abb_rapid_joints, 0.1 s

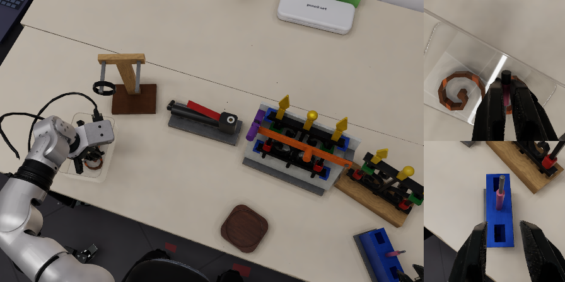R joints -53 -109 86 28 84 -11 66, 232 -377 123, 58 40 -71, 58 -82 1, 30. L joints -44 77 -41 22 -20 30 -69, 276 318 31, 16 -23 -96, -79 -61 1, 8. Camera 75 -34 922, 34 12 -93, 32 -95 0
T_ROB_R: MoveAbsJ [-53.0,-109.2,86.3,28.5,83.7,-11.2,65.9], vmax, fine, tool0;
T_ROB_R: g_MoveTo 30.4;
T_ROB_L: MoveAbsJ [-44.0,76.9,-41.0,22.2,-19.7,30.3,-69.3], vmax, fine, tool0;
T_ROB_L: g_MoveTo 7.9;

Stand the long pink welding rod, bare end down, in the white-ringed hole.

T_ROB_L: MoveAbsJ [-43.9,77.5,-40.9,23.3,-19.5,30.6,-69.1], vmax, fine, tool0;
T_ROB_L: g_MoveTo 0.0;
